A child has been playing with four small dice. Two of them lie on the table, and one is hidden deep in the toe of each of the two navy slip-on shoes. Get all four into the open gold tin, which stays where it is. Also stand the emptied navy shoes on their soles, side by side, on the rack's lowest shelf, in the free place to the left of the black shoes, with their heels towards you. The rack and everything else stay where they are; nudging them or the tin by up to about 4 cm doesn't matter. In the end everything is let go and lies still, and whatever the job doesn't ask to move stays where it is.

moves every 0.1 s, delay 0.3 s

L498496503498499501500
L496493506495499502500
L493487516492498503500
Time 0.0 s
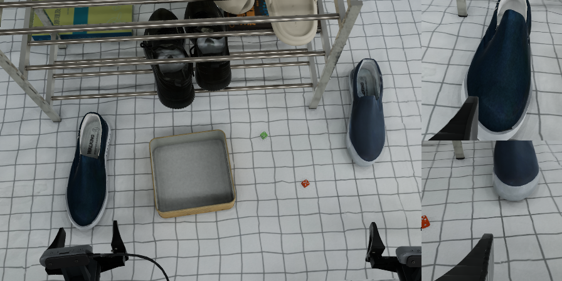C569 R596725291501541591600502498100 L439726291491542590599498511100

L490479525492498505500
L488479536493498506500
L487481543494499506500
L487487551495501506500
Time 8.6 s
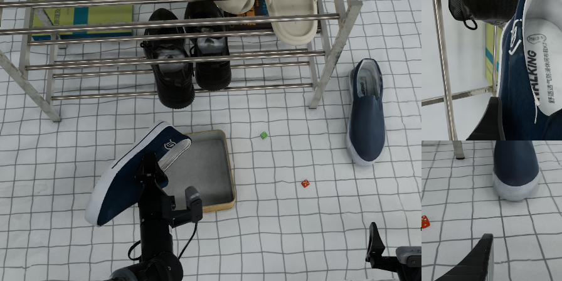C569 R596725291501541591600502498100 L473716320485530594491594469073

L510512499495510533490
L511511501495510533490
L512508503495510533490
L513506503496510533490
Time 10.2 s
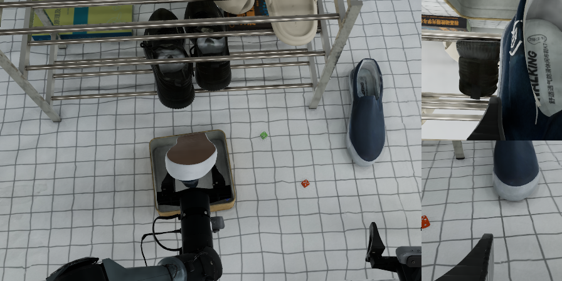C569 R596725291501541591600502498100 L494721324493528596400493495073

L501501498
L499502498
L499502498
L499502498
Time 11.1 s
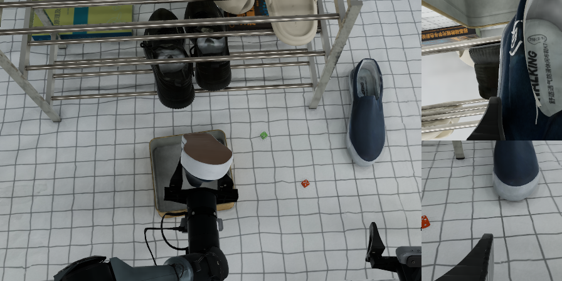C569 R596725291501541591600502498100 L496721324494528596401483499073

hold
hold
hold
L495496501500496493490
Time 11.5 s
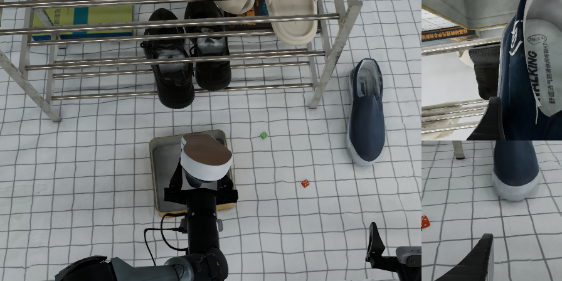C569 R596725291501541591600502498100 L496721323494528596401483499073

L491491502501493486490
L482486504503487473490
L474480506504482463490
L467480508505477458490
L464483509505475457490
L463488510506474458490
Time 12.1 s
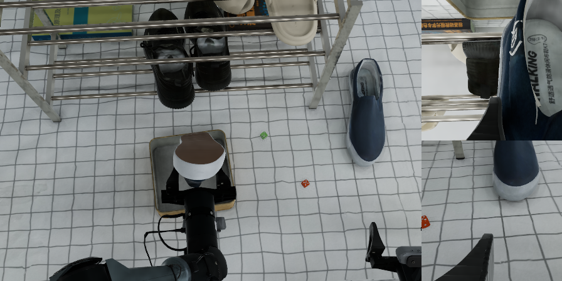C569 R596725291501541591600502498100 L493718324491528596401506489073

L464491511507473458490
L465493511509472459490
L465495511510471459490
L465497511511470460490
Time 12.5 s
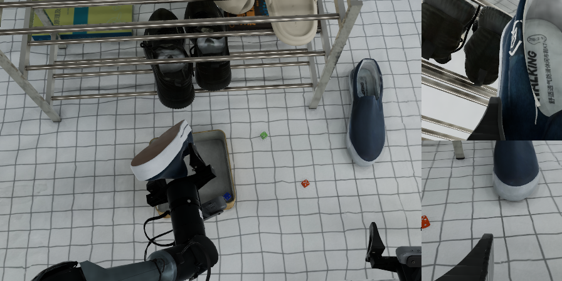C569 R596725291501541591600502498100 L481715327476530592420548464073

L465498511512470461490
L465500510513469462490
L465502510514468464490
L466505509515468466490
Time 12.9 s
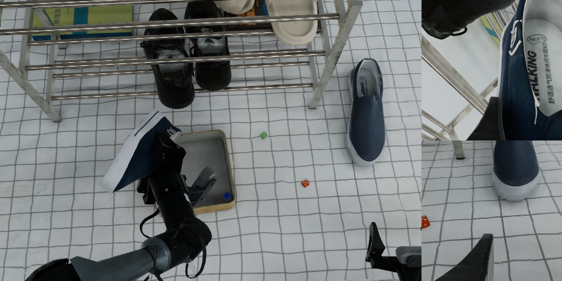C569 R596725291501541591600502498100 L469714331459534585464579451073

L466507509515467467490
L467508508516467468490
L468509508516466469490
L468509507517466470490
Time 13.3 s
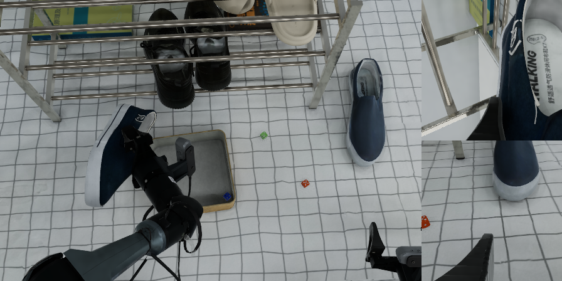C569 R596725291501541591600502498100 L456715333444540572515591461073

L469510507518465471490
L470510506519464473490
L471510507520464473490
L471510506520464475490
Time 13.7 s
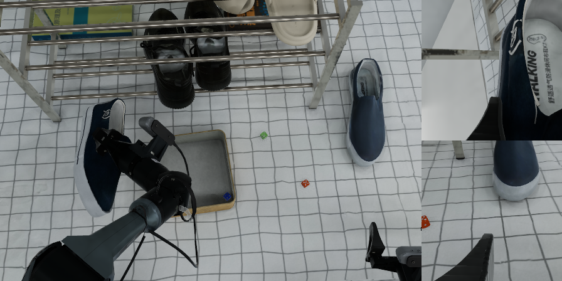C569 R596725291501541591600502498100 L444718334432549555554584492072

L471510506520463475490
L472510506520463476490
L472510506521462477490
L473510507521462478490
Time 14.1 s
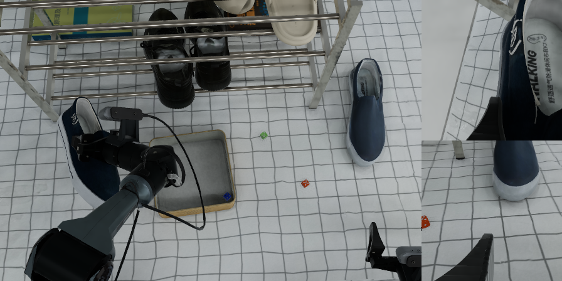C569 R596725291501541591600502498100 L433722335427558536568564535072

L474510508522462479490
L475510509522462479490
L475509510523461480490
L476509511522462480490
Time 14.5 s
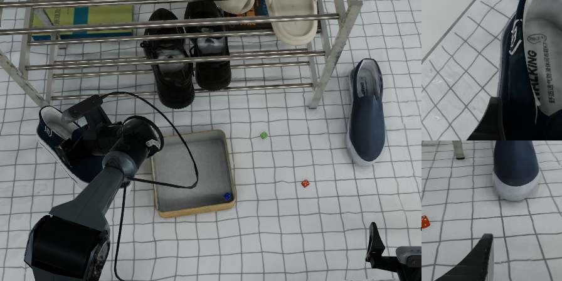C569 R596725291501541591600502498100 L424726335430569517555537575072

L476509512522462481490
L483515511518471485490
L489520511514480489490
L499523511510490494490
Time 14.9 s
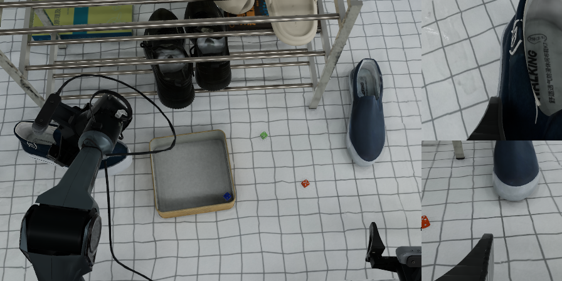C569 R596725291501541591600502498100 L415730336440580503519510598072

L507524514508497496490
L512523514506501497490
L514522512505502497490
L513519512504503497490
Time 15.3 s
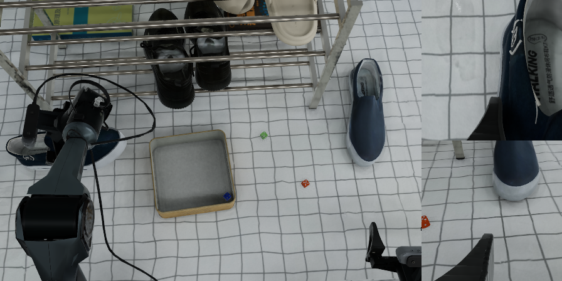C569 R596725291501541591600502498100 L413737335445583497499502600072

L512517512505503497490
L509512512505503497490
L506507512505503497490
L505505512505503497490
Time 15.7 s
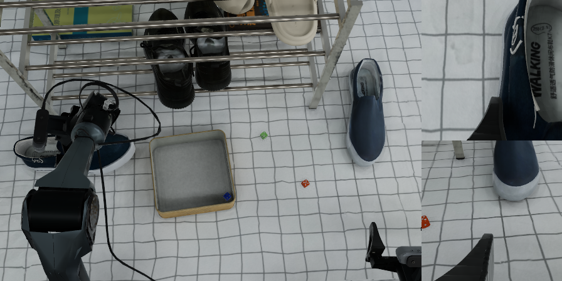C569 R596725291501541591600502498100 L416742335445583497498503600071

L505504512505503497490
L504504512505503497490
L504504512505503497490
L504504510504503498490
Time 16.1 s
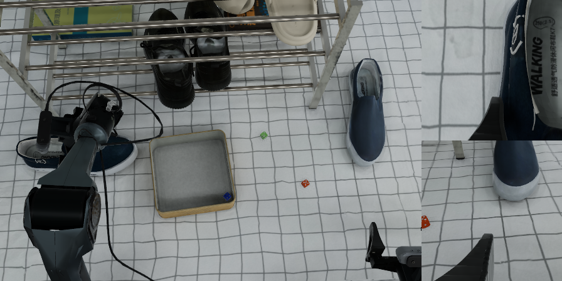C569 R596725291501541591600502498100 L416743335445583497498503600071

L503503509504503498490
L503503507503502498490
L503503505
L503502504
L502502504
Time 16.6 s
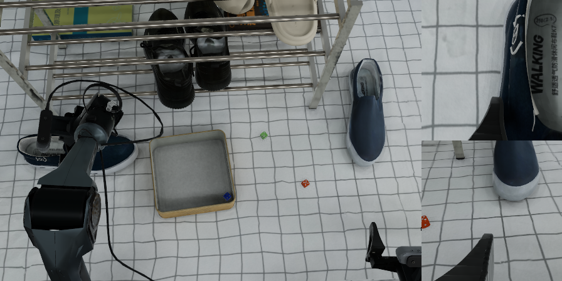C569 R596725291501541591600502498100 L416743336445584499500501600071

L502502503
L502502502
L502502502
L501502501
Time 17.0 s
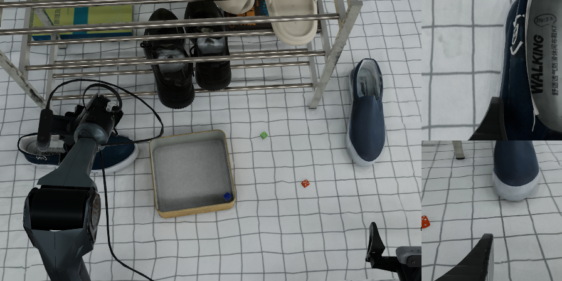C569 R596725291501541591600502498100 L416743337446584500501500600071

L501502501
L501502501
L501502501
L501502500
L501502501
L501502501
L501502500
L501502500
L501502501500499500530
L501502501500499500530
L500501498499499500521
L497498491496498502500
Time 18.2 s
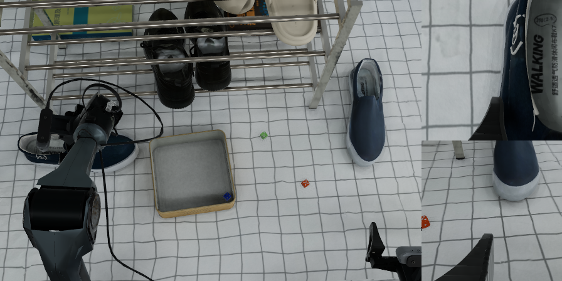C569 R596725291501541591600502498100 L417743338446584502501498600078

L496497491496498502500
L496497491496499503500
L497497493496499502500
L491496496497500497500
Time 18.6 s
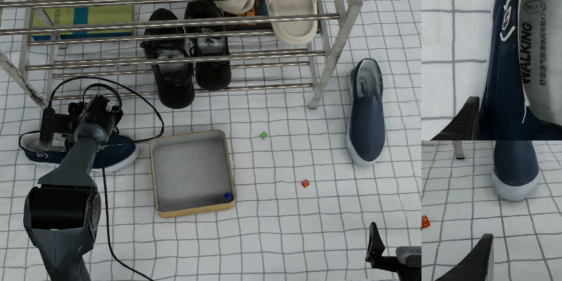C569 R596725291501541591600502498100 L418745340448586505501495600099

L486495498497500493500
L475496498497501486500
L466495496498501481500
L466498491500499481500
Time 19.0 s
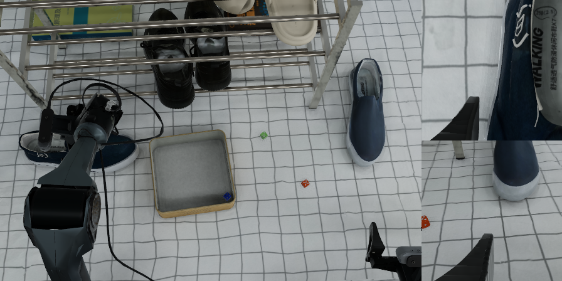C569 R596725291501541591600502498100 L416744338450586501501500600099

L470501488503497483500
L484501479505487487500
L496500471505478490500
L506500463504473493500
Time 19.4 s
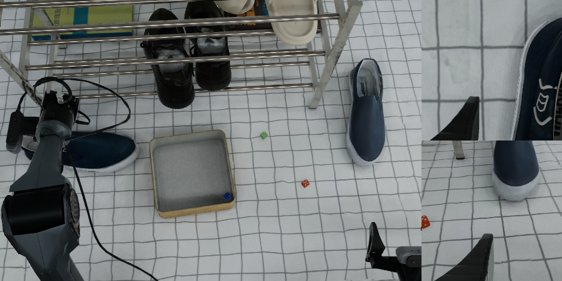C569 R596725291501541591600502498100 L406745333468595495498505600099

L511499459504471494500
L514499457503475495500
L516499458503480495500
L517500460503487496500
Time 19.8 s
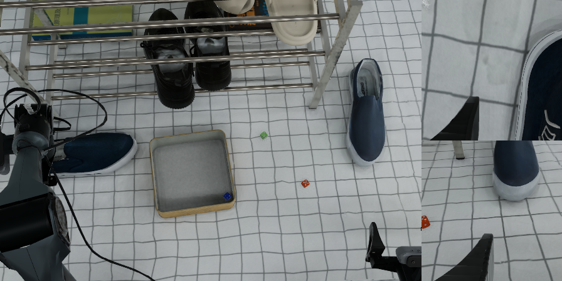C569 R596725291501541591600502498100 L407745323479597492474502596099

L518500462504492496500
L520500464503497498500
L522500465503500499500
L525501466502503499500
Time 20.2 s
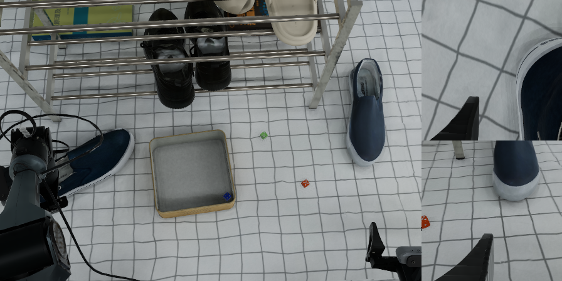C569 R596725291501541591600502498100 L412745309484598490458503591099

L529501469502507499500
L532501473502509500500
L535501475502510500500
L530502481502509500500
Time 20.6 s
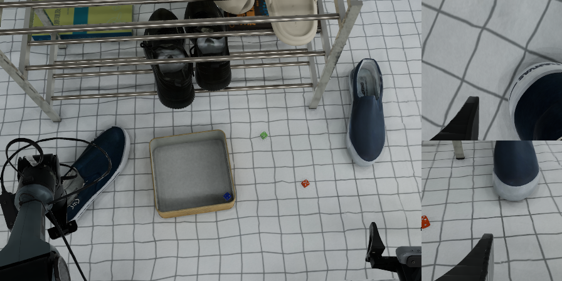C569 R596725291501541591600502498100 L420744297485598491460502592099

L525502486502508499500
L515502492501505499500
L508501497
L504501499
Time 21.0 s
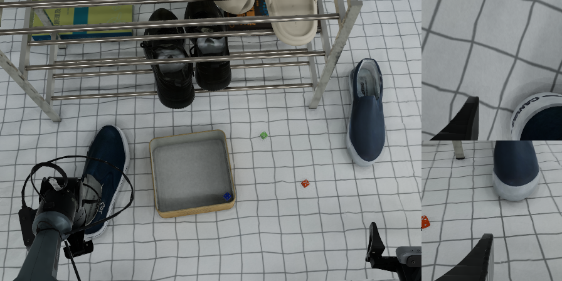C569 R596725291501541591600502498100 L429744290484599494470501595099

L503501499
L502501499
L502501499
L502501499
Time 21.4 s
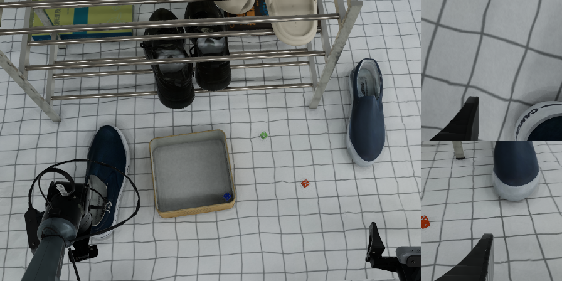C569 R596725291501541591600502498100 L431744289484599494472501596099

hold
hold
hold
hold
hold
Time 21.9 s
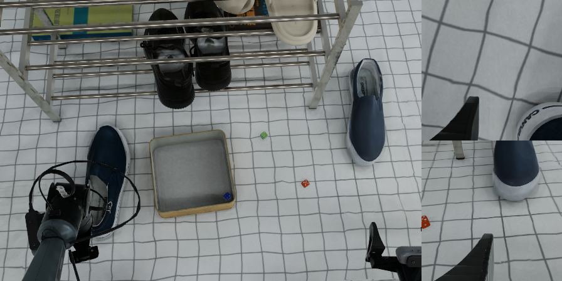C569 R596725291501541591600502498100 L431744289485599494472501596099

L500492501506500501500
L500484502511500501500
L499470503520503502500
L499460505526505503500
L500466507523520507500
L500475510518534511500
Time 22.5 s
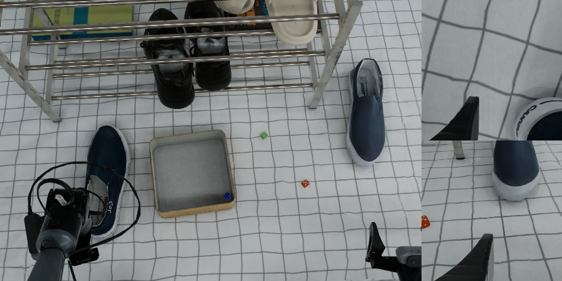C569 R596725291501541591600502498100 L432740289484599505473491596099

L502485512513546517500
L502488514511552522500
L504489515510553525500
L505488515510553527500
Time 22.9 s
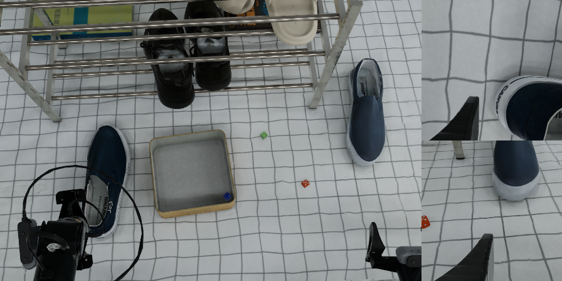C569 R596725291501541591600502498100 L432732291483593532503468595099

L508488515511552530500
L510487515511551532500
L512487514512549533500
L512486514512548535500
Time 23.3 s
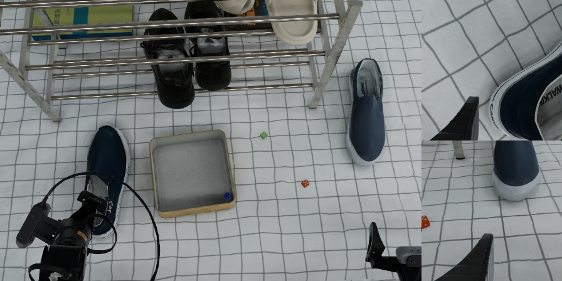C569 R596725291501541591600502498100 L434730295485584551564469570099

L511487512511539531500
L509489510510530525500
L505491507507517514500
L501492505505509508500
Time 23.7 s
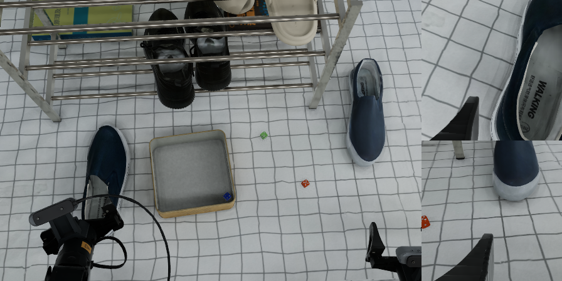C569 R596725291501541591600502498100 L438727299490573568597492523099

L500493504503503503500
L499494504
L498494504
L497494503
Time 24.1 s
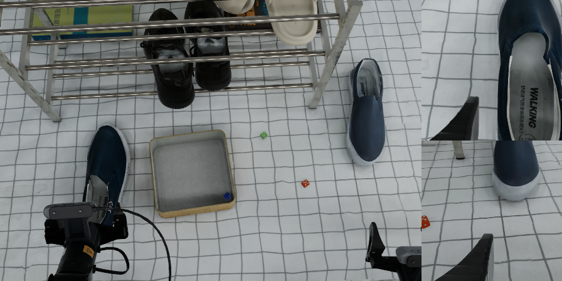C569 R596725291501541591600502498100 L440726300493569572600503507099

L498495503
L499495503
L499496502
L500497502
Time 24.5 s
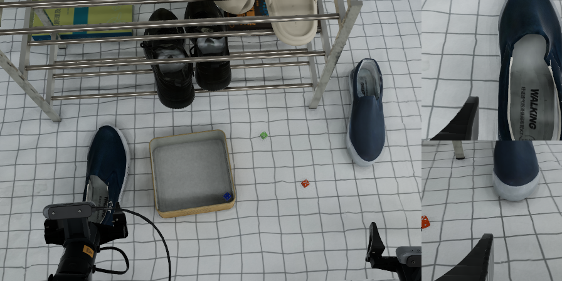C569 R596725291501541591600502498100 L440725300492568572600503507099

L500498501
hold
hold
hold
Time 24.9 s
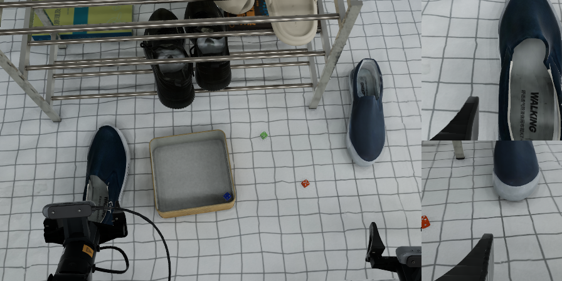C569 R596725291501541591600502498100 L440724301492568573600503508099

hold
L500504503503502502500
L500508505505503504500
L500517510507505506500
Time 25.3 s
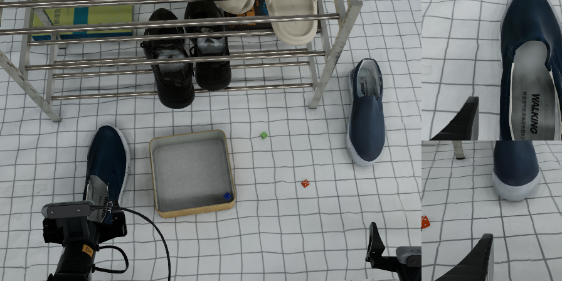C569 R596725291501541591600502498100 L439724301492567573600503508099

L499526514507506506500
L499529516506506502500
L500529517504505498500
L501526514500504495500
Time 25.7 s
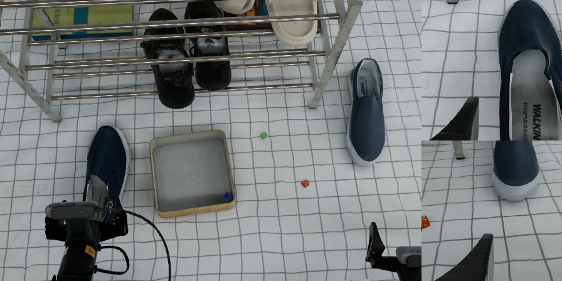C569 R596725291501541591600502498100 L440728304492561579600508503099

L503524510496503493500
L502522506493502494500
L500522504491500495500
L499517503492500497500
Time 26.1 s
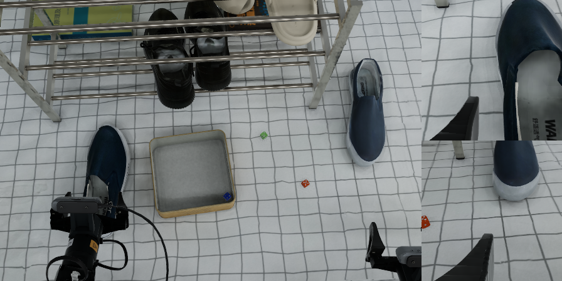C569 R596725291501541591600502498100 L439735310497559580600506499099

L499514503494499498500
L499510501496499498500
L498506500
L499503499
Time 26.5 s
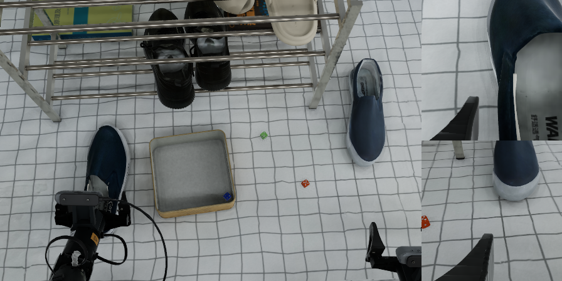C569 R596725291501541591600502498100 L440741311501566575600502498099

L499503499
L499503498
L499503499
L499503499499500500460
